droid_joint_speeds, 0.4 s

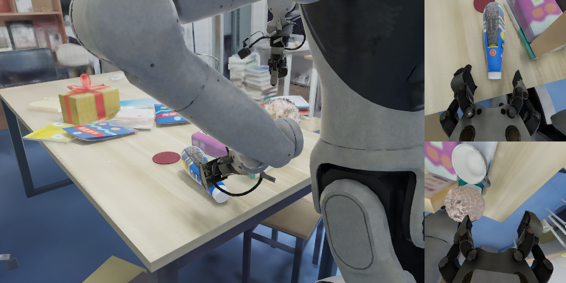R joints 18 -53 -19 -109 10 34 74, 364 -124 223, 3 0 -100, 59 -81 2, 104. L joints 67 -15 16 -128 10 50 45, 179 245 83, 76 -15 -63, -17 -98 3, 85. Camera -379 675 466, 74 -54 -39, -59 -81 -1

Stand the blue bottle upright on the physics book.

[0.39, 0.85, -0.19, -0.46, -0.11, -0.40, 0.21, 0.14, 0.00, 0.00, 0.00, -0.01, 0.00, 0.00, 0.00, 0.30]
